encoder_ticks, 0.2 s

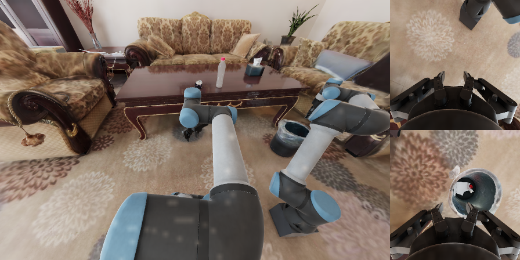R joints -221 -53 57 -94 -90 -256, 652 -638 375, -1 0 -100, -58 82 0, 63. L joints -187 -110 115 -95 -90 138, 356 340 434, 0 0 -100, -58 82 0, 51. Camera -164 346 972, 74 -3 -68, -3 -100 1
-465,1448,2696,981,1022,-865,63,-79,792,3358,969,1022,3618,51

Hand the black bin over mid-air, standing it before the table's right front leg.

-457,1385,2736,999,1026,-858,85,-79,792,3358,969,1022,3618,51
